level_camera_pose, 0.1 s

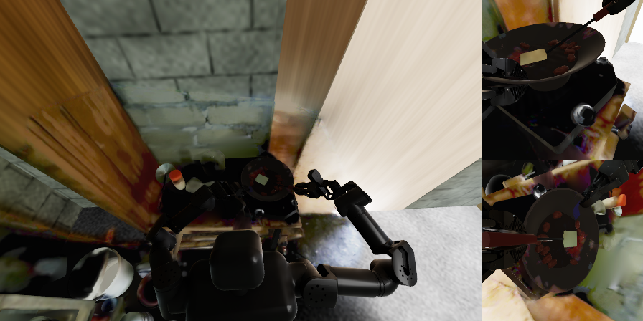R 280 923 529, -58 69 43, 55 -5 83, 17. L 9 984 557, 58 70 41, -58 71 -40, 6. Camera 1179, -2 78 62, 100 3 0
R570731382442569543555495583017 L502746389558570541442571460006

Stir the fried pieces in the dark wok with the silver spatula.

R571733382440568543555495584000 L502746389558570541442571460000
